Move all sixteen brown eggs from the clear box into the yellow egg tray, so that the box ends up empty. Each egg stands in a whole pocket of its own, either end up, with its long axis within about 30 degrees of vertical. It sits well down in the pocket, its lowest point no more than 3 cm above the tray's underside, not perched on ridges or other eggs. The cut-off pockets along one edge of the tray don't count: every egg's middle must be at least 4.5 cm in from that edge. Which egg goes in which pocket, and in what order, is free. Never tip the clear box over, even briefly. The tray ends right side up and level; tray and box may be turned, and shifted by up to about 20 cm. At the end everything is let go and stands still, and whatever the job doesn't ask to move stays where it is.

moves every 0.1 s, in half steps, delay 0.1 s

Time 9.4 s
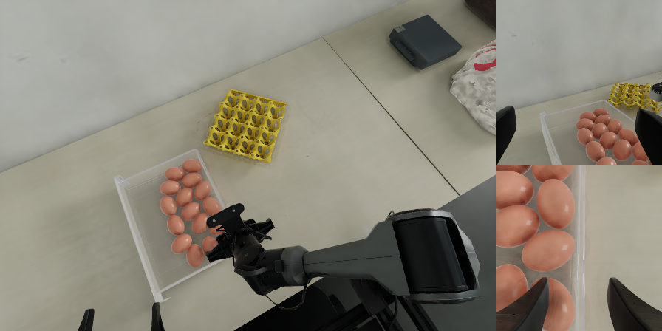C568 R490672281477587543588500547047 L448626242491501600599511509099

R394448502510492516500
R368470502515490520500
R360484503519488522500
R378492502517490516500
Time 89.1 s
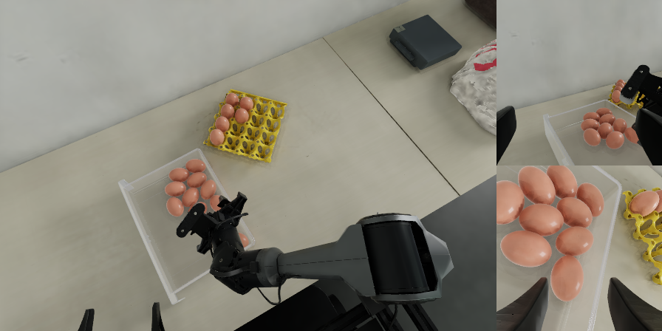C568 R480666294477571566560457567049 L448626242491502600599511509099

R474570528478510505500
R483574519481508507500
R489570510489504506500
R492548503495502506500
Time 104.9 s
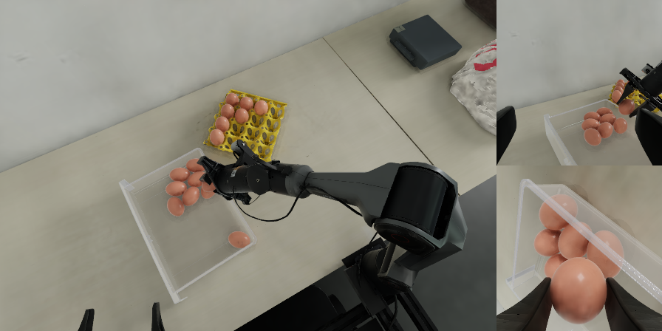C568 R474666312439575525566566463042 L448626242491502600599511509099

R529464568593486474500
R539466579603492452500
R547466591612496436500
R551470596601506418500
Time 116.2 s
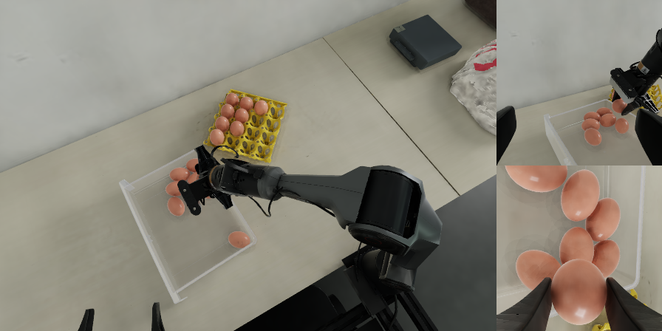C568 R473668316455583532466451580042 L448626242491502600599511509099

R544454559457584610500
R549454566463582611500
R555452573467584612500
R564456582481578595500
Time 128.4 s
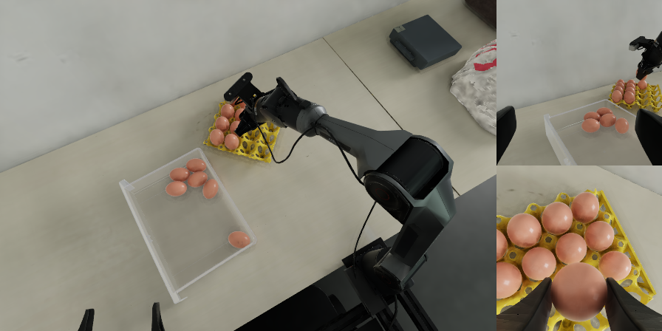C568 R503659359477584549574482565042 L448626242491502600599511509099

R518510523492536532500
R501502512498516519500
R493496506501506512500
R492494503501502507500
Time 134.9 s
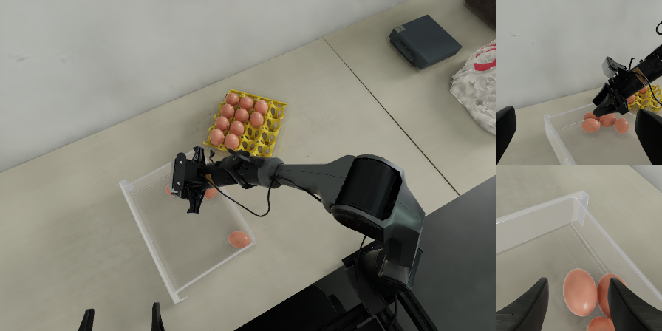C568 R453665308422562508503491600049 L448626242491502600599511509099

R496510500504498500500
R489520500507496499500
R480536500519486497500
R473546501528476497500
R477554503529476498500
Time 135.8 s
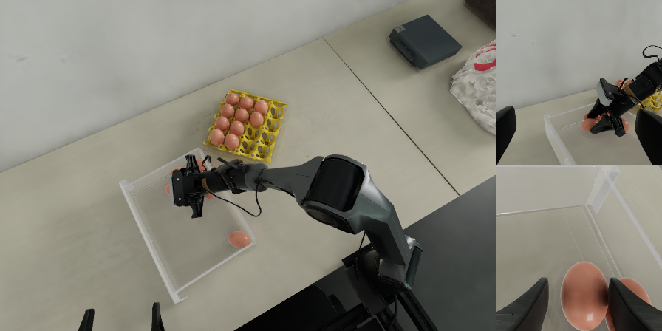C568 R449679309423563506486473595049 L448626242491502600599511509099

R496518498
R496506500
R496498500
R496494500
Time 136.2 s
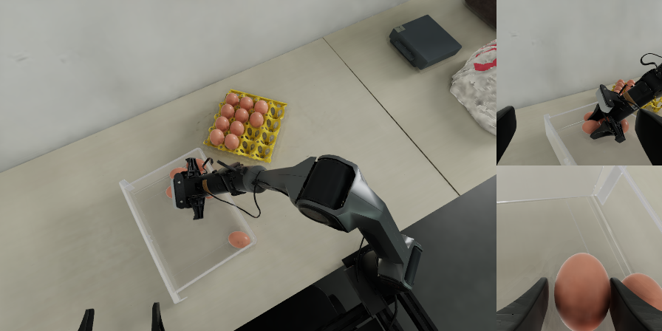C568 R449683308423564506485473595049 L448626242491502600599511509099

R498494499
R498494499
R498494499
R498496499
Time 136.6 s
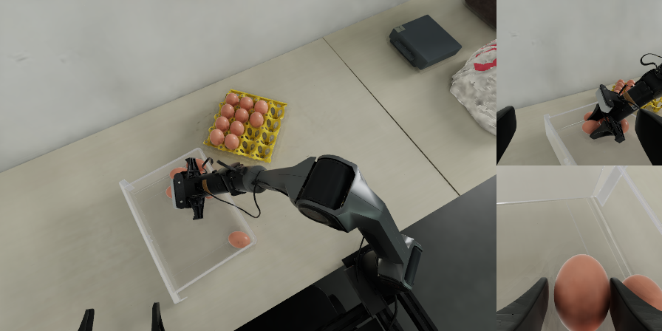C568 R448683308423563505485473595049 L448626242491502600599511509099

hold
hold
hold
hold
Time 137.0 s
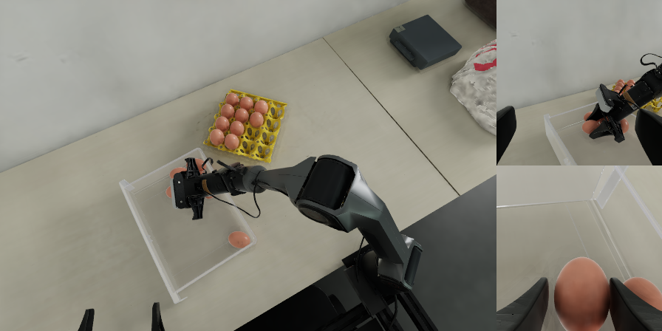C568 R448683308422563505485473595049 L448626242491502600599511509099

R500500500500500500488
R500500500500500500488
R500500500500500500494
R500500500500500500494
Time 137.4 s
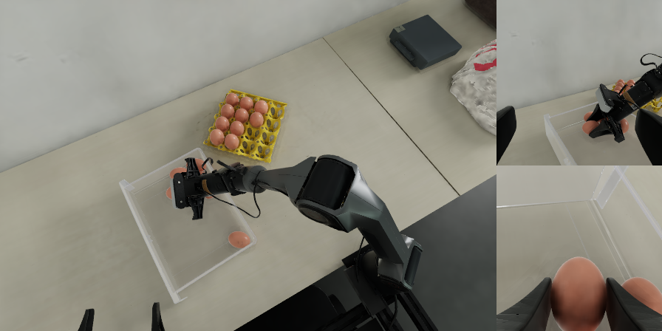C568 R448683308422563505485473595043 L448626242491502600599511509099

R500500500500500500494
R500486500501500503504
R500470500503500503500
R517438512513500506500
R532410526524502506500
R566412554558494489500
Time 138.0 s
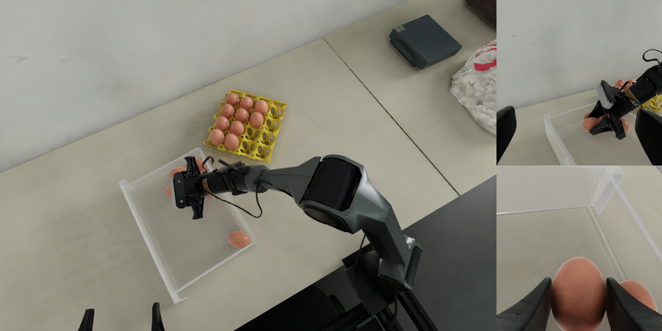C568 R449677308421561506485470594043 L448626242491502600599511509099

R594428584586490469500
R607452594604480448500
R607470590611472434500
R603478584605466422500
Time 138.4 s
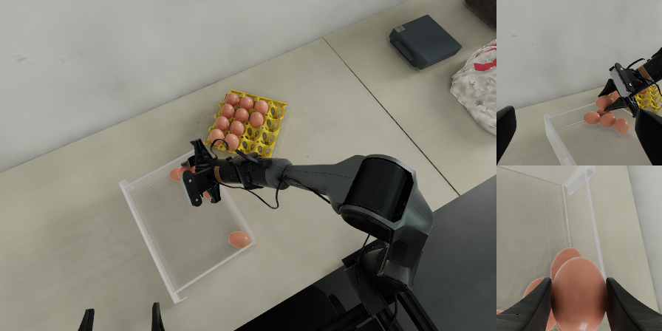C568 R462665319429565527468436570043 L448626242491502600599511509099

R597480581598464419500
R573486557566474437500
R576486556557472427500
R585482565560470415500
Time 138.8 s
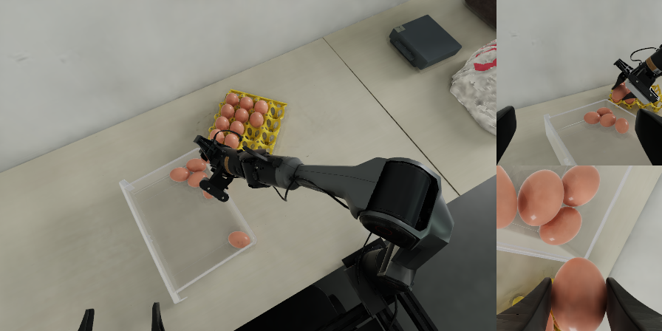C568 R475663330447571547431432525043 L448626242491502600599511509099

R605478583559464397500
R621476592552464390500
R619482591533478407500
R614492582516492430500
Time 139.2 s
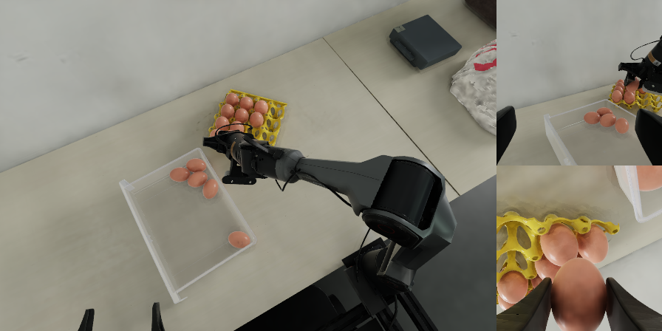C568 R490659342474575561404475491043 L448626242491502600599511509099

R587504561506504459500
R563512541501508474500
R536510523499506487500
R520506514499506493500
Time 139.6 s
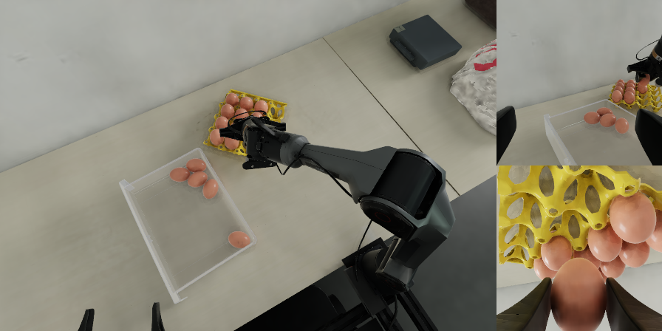C568 R501659351490576564401497488043 L448626242491502600599511509099

R514502508500504496500
R512500508
R512500508500504496500
R513500506500504496500
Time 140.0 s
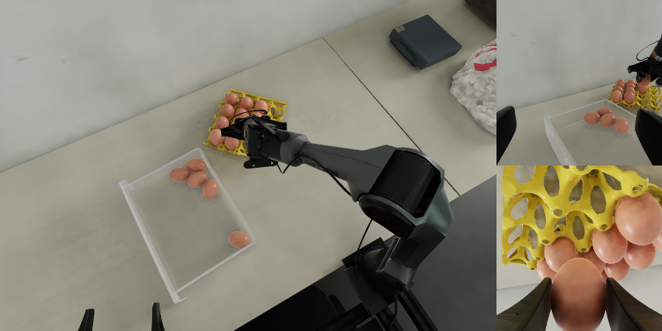C568 R502660352491577564401498488043 L448626242491502600599511509099

R511500505
R507500503
hold
hold
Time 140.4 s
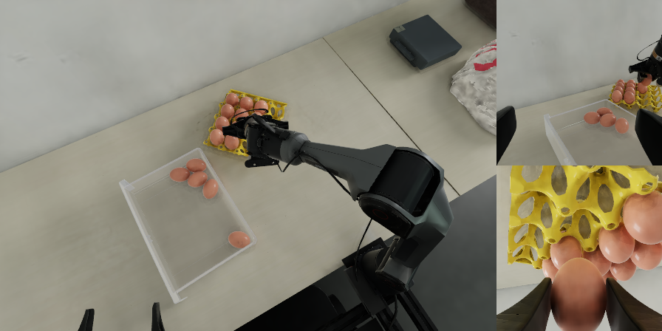C568 R503660352493577564401499490043 L448626242491502600599511509099

hold
hold
R499514508504496500500
R497530516506492501500
R495554520508486501500
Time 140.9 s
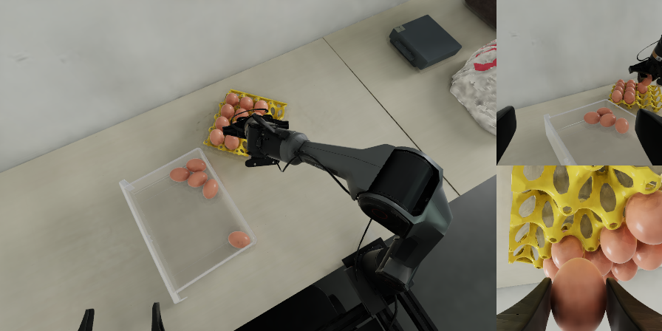C568 R504661353493576564401500489043 L448626242491502600599511509099

R493572516508482501500
R491564509505486502500
R493550501501492503500
R493526497
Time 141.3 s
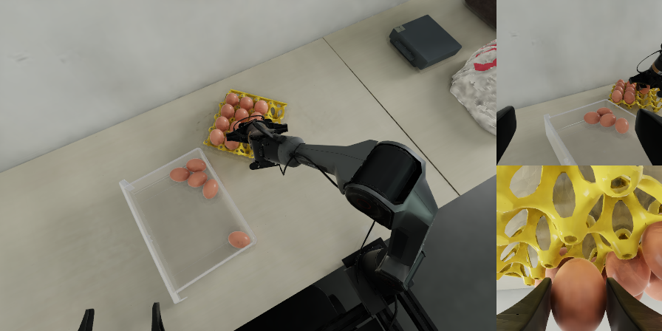C568 R504671356489574567402501483043 L448626242491502600599511509099

R495512496
R497506497
R498506495
R498506495
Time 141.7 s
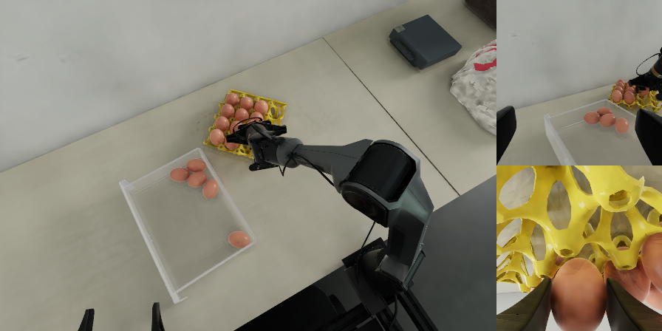C568 R503672356488574567402500482043 L448626242491502600599511509099

R497504497
hold
hold
hold
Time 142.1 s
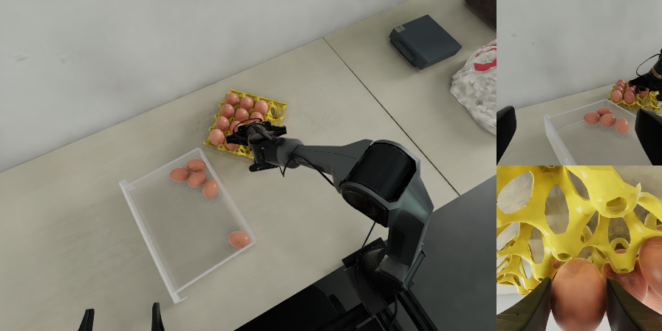C568 R503673356487574566402500481043 L448626242491502600599511509099

hold
R501500498500500500514
R501500498500500500506
hold
hold
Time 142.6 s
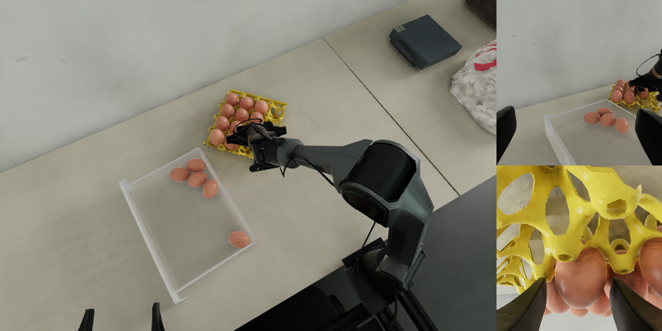C568 R503673356487574566402500481050 L448626242491502600599511509099

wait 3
R500484500
R500470500
R487444490493508510500
R476422480486516522500
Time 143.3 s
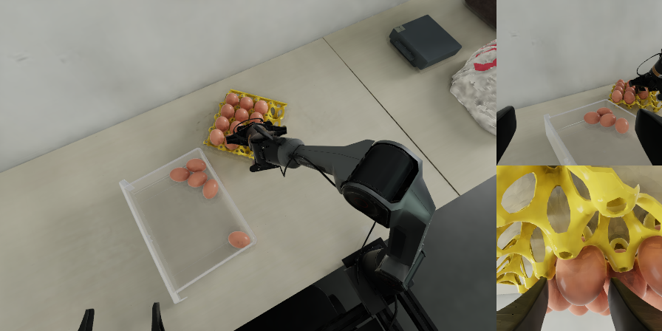C568 R503671355487574565402499481049 L448626242491502600599511509099

R443442452466536551500
R413472426447550573500
R387494405435560585500
R376500400429566589500
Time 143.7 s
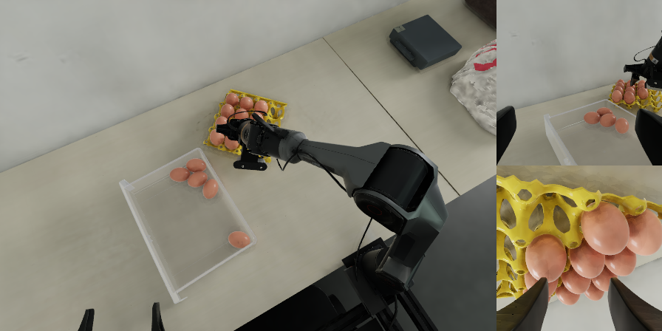C568 R495664348479581554404472506049 L448626242491502600599511509099

R369496401425570589500
R366496407422572585500
R370490413417572581500
R372484418416574579500
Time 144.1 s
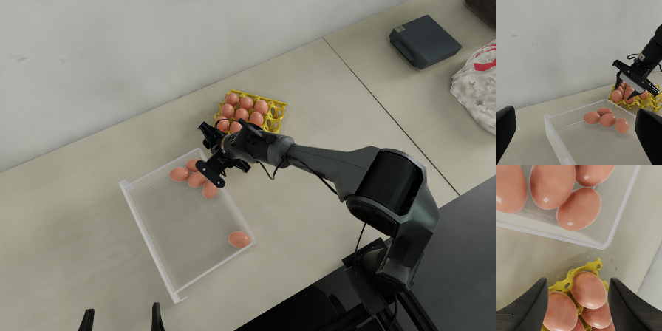C568 R476666332458584533438447557049 L448626242491502600599511509099

R389484435424568567500
R403484447431562556500
R432492467451544540500
R450498480465530528500
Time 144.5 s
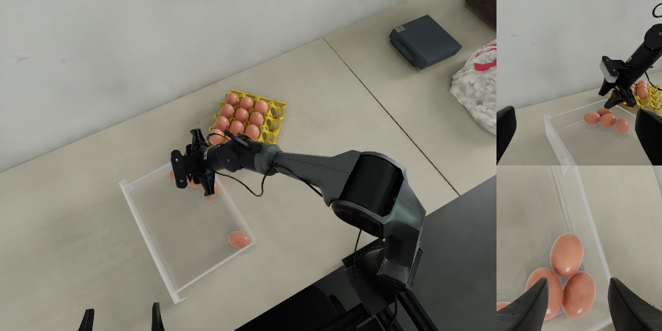C568 R459665321440578519483464592049 L448626242491502600599511509099

R468496492482516516500
R481494498493508510500
R487490501499504506500
R487490499
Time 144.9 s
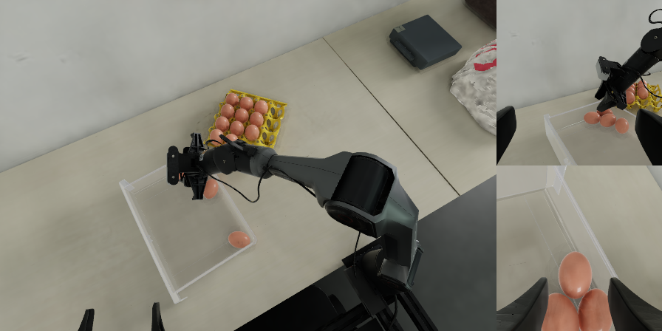C568 R456666319436575518495473596049 L448626242491502600599511509099

R488492497
R490492498
R492492499
R495494502
